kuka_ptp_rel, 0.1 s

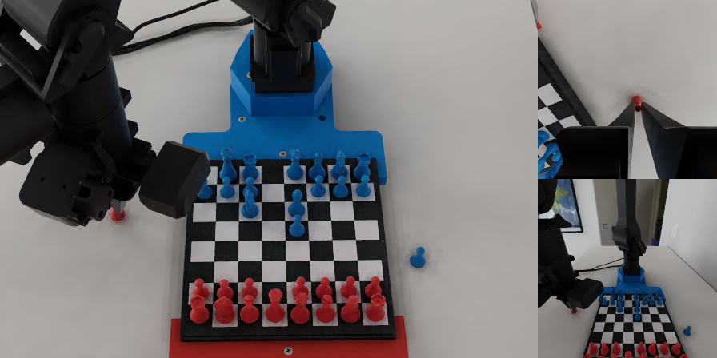R joints -49 91 38 -37 -1 -24, 146 -163 26, 1 1 -100, -41 -91 -1, 7. Camera 582 -33 659, -58 2 -81, 3 100 0

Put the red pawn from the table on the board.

PTP_REL {A1 -0.02, A2 -0.61, A3 0.36, A4 -0.99, A5 0.00, A6 0.04}
GRIP(3.9)
